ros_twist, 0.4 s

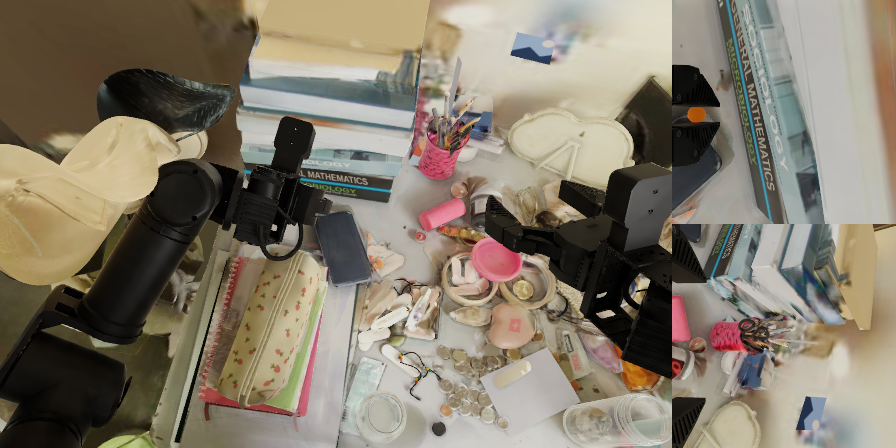R 499 -205 217, 81 28 -52, 33 -95 -1, 100. L 550 97 50, 49 -12 -87, -25 -97 -1, 15. Camera 156 18 744, 45 5 -89, 10 -99 0

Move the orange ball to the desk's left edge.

right_twist: {linear: {x: 0.002, y: 0.221, z: -0.075}, angular: {x: -0.20, y: 0.60, z: 0.07}}
right_gripper: {position: 0.096}
left_twist: {linear: {x: 0.005, y: 0.158, z: -0.022}, angular: {x: 0.01, y: 0.10, z: 0.66}}
left_gripper: {position: 0.008}
